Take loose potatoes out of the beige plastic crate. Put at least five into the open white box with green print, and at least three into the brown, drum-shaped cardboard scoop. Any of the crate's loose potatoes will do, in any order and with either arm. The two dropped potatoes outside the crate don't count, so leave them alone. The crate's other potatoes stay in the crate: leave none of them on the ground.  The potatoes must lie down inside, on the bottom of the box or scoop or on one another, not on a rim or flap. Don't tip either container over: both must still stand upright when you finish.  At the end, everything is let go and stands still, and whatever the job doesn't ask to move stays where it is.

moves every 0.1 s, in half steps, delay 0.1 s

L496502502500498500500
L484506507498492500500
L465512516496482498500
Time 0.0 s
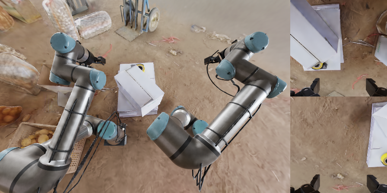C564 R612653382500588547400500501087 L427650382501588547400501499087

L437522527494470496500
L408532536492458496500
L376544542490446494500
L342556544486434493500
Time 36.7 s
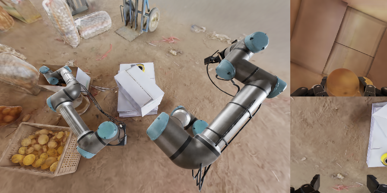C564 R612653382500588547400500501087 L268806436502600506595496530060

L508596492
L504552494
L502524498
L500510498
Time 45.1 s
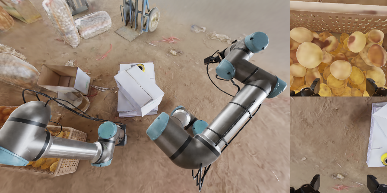C564 R612653382500588547400500501087 L298762273492600500600508497087

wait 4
L498512500
L498524500
L498536500
L498546500
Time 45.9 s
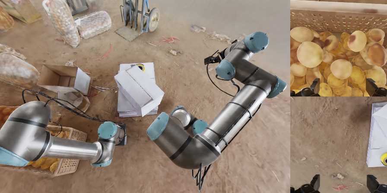C564 R612653382500588547400500501087 L298762273491600500600509497087

L498544500
L498546500
L498546500
L498548500
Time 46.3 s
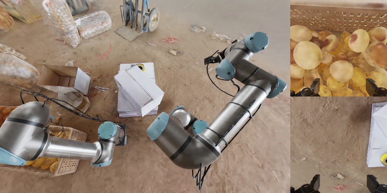C564 R612653382500588547400500501087 L297767273491600500600509497087

L498552500
L498546500
L498546500
L498546500
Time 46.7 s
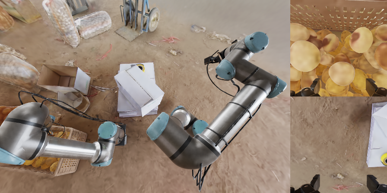C564 R612653382500588547400500501087 L297773273491600500600509497087

L496548500
L496550500
L494552500
L494552500
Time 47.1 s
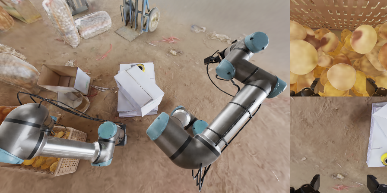C564 R612653382500588547400500501087 L297778273491600500600509497087

L494552500
L496548500
L496540500
L498532500
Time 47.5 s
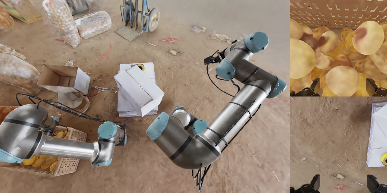C564 R612653382500588547400500501087 L296784273491600500600509497087

L498524500
L498518500
L498514500
L498510500
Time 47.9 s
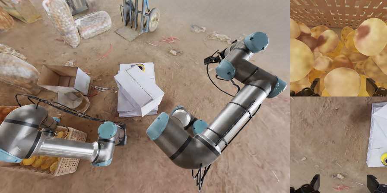C564 R612653382500588547400500501087 L296787273491600500600509497087

L498506500500500500460
L500504500500500500460
L500504500500500500460
hold
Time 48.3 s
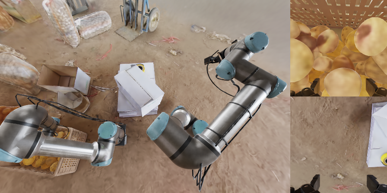C564 R612653382500588547400500501087 L296788273491600500600509497074

L500502500500500500460
L500502500500500500460
L500502500500500500460
L500502500500500500460
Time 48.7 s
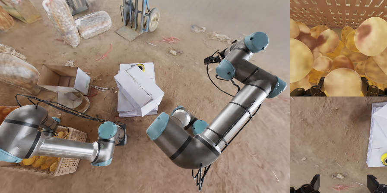C564 R612653382500588547400500501087 L296788273491600500600509497068

L500502500
L500500500
L500500500
L500500500
L502470502
L504438504
L507396522
L508364542
L508352574
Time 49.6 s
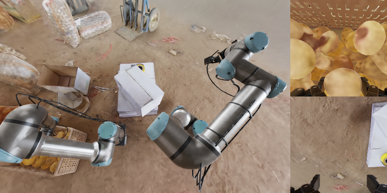C564 R612653382500588547400500501087 L296782273491600500600509497068

L507348600
L506384586
L505390600
L501390610
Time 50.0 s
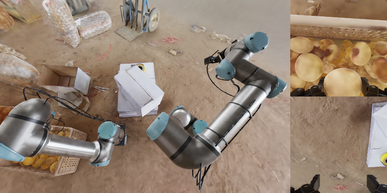C564 R612653382500588547400500501087 L297764284491600500600509497068

L498394616
L498398616
L498424588
L499448558
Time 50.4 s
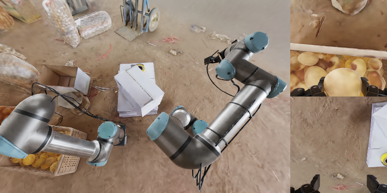C564 R612653382500588547400500501087 L296753296491600500600509497068

L500470534
L501484518
L500490510
L500494506
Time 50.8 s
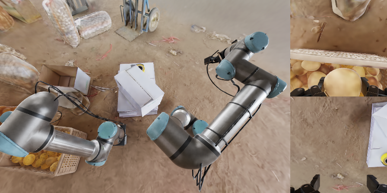C564 R612653382500588547400500501087 L296749301491600500600509497068

L500494502
hold
hold
hold
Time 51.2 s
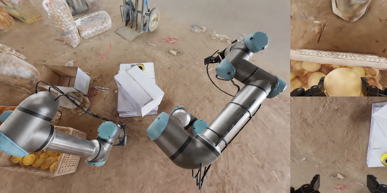C564 R612653382500588547400500501087 L296748302491600500600509497068

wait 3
L498502502
L493502514502496498490
L485500531502492498490
L477500555502486496490
L470500580502480496490
L463498604502474494490
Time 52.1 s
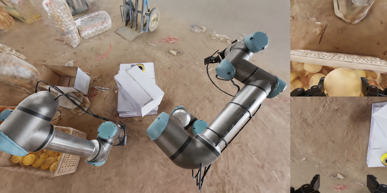C564 R612653382500588547400500501087 L294747306492600500600508501068

L458498628502468494490
L455498650502464492490
L456498672502460492490
L459498692502456492490
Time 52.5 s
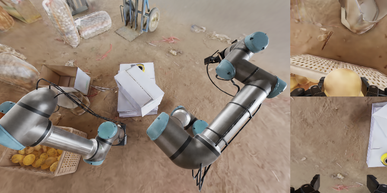C564 R612653382500588547400500501087 L289747319494600500599506512068

L466498708502452492490
L475498723500450490490
L485498735498446490490
L498498742498446490490
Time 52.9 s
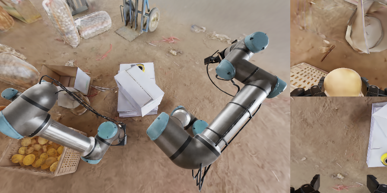C564 R612653382500588547400500501087 L285746343497600500595503531068

L512500748496444492490
L526500749494444492490
L540502748494444492490
L554504744492444494490
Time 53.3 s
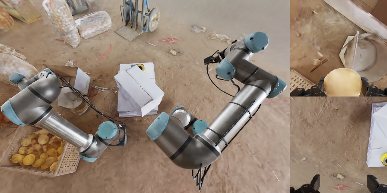C564 R612653382500588547400500501087 L285746372501600498585500553068

L565504735492446494490
L575506725492448494490
L580506710490450496490
L585506694490452496490
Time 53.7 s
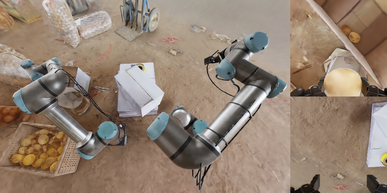C564 R612653382500588547400500501087 L291746401504600495571501570068

L587506676490456498490
L586506656492460498490
L579508634492466498490
L572508613494472500490
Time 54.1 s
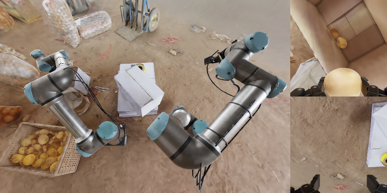C564 R612653382500588547400500501087 L302746425506600492555503584068

L558508589494478500490
L545506564496484500490
L530506541496490500490
L519506523498494500490
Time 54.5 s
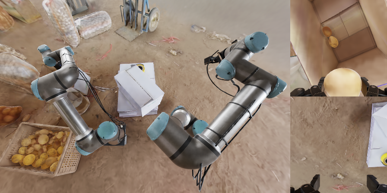C564 R612653382500588547400500501087 L308746434506599491548505588068

L511504512
L506504506
L504504504
L502504502
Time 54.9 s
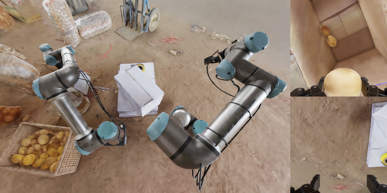C564 R612653382500588547400500501087 L310746436506599491546505589068

L502504502
L502504500
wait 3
L496542504
L489644517
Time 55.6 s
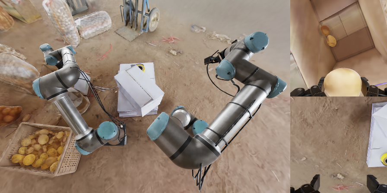C564 R612653382500588547400500501087 L310747436506599490546506589068

L487776521500498498490
L489756519
L492702510
L500758498
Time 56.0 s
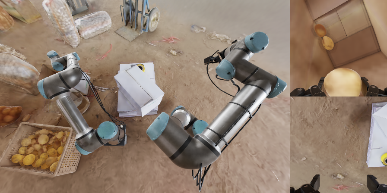C564 R612653382500588547400500501087 L309770439507599490546506589068

L509800482500498500490
L509758482
L513732475
L509652480
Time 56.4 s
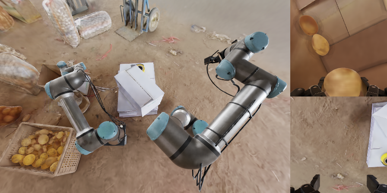C564 R612653382500588547400500501087 L309801438507599490545505589068

L505594486
L504550490
L502524494
L500512496
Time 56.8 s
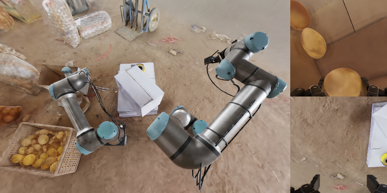C564 R612653382500588547400500501087 L310815436507599490545505589068

L498506498
L498502498
hold
hold
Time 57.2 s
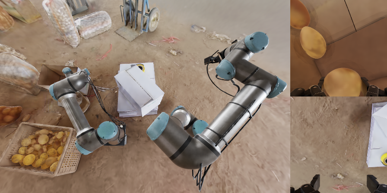C564 R612653382500588547400500501087 L311817436507599490545506589068

hold
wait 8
L500498502500498500514
L500498502500498500514
L500500500500498500514
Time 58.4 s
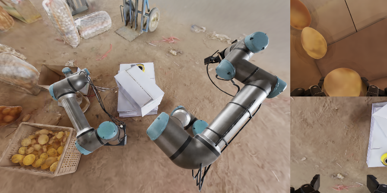C564 R612653382500588547400500501087 L310816436507599490545506589068

L502500500500500500514
L502500500500500500513
hold
hold
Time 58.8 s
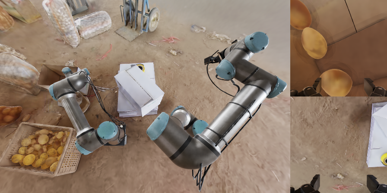C564 R612653382500588547400500501087 L310816436507599490544506589081

hold
hold
hold
hold
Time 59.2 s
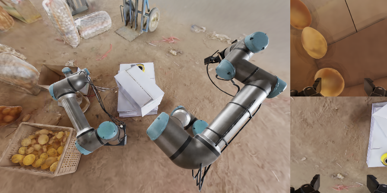C564 R612653382500588547400500501087 L310816436507599490544506589081

hold
L492472502
L486442505
L476398507
L467364512
L459338512
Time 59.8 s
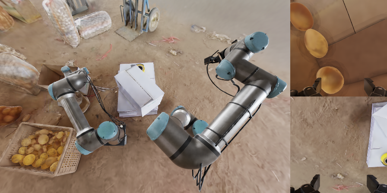C564 R612653382500588547400500501087 L309810436507599490545506589081

L457324514
L464362510
L464358508
L462354506
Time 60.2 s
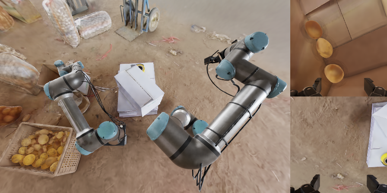C564 R612653382500588547400500501087 L305792438507599490545505589081

L459342486
L456332466
L455334438500500500506
L465374444500500500506
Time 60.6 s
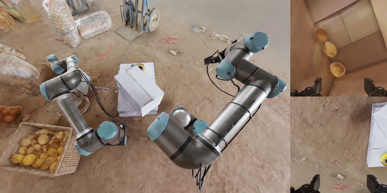C564 R612653382500588547400500501087 L300771437507599490545505589081

L466378428500500500506
L468386411500500500506
L465378396
L464374380
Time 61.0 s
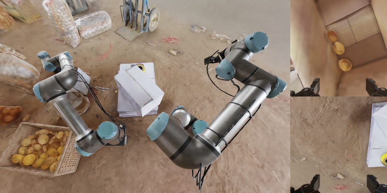C564 R612653382500588547400500501087 L297758429507599491545505589087

L471402403
L471402397
L471402389
L468394375
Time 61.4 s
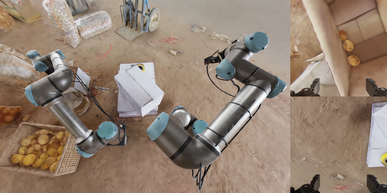C564 R612653382500588547400500501087 L293744417507599491545505589087

L467388363
L475414391
L475412387
L474410383
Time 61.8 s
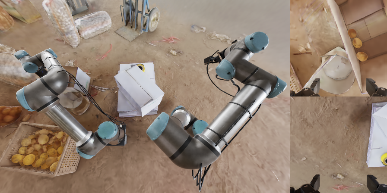C564 R612653382500588547400500501087 L289731401507599491545505589087

L470402369
L472404371
L472410375
L480436409
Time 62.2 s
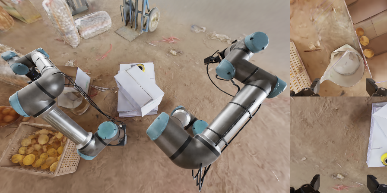C564 R612653382500588547400500501087 L286721388507599491545505589087

L487458439
L492478464
L497490480
L497496488
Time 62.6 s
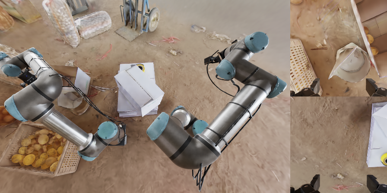C564 R612653382500588547400500501087 L284715380507599491545505589087

L498498492
L498500496
hold
hold
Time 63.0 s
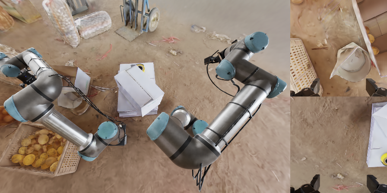C564 R612653382500588547400500501087 L284714379507599491545505589087

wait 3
L494504494
L479518475500504502500
L455536444502508504500
L427560405502514506500
L405586360502522508500
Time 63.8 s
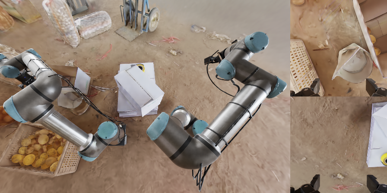C564 R612653382500588547400500501087 L280716375506599491546505588087

L387608317502528510500
L377626276501532512500
L405602314500526508500
L406610286498528510500
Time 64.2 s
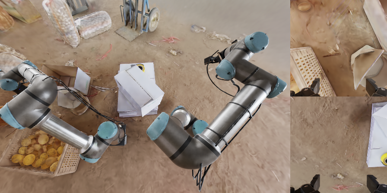C564 R612653382500588547400500501087 L268727356501600492555506583087

L414618258496530510500
L434596301496524508500
L441606265494528510500
L451614236492532510500
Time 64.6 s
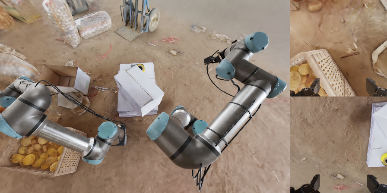C564 R612653382500588547400500501087 L257739331496600491564509577087

L466592285492526508500
L478600257490528508500
L493602240488530509500
L500582292490522506500
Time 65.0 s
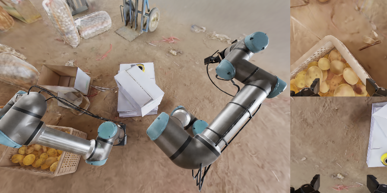C564 R612653382500588547400500501087 L252751302491599489572514568087

L513586275488524507500
L527584272486524505500
L537582268484524505500
L545576280484524503500
